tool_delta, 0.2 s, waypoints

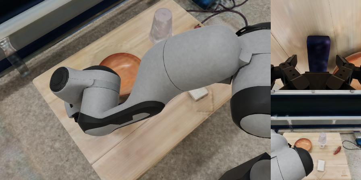R -102 831 348, 31 94 13, -37 0 93, 85. Camera 890, -1 89 46, 100 2 0

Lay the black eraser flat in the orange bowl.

R498500522500500500500
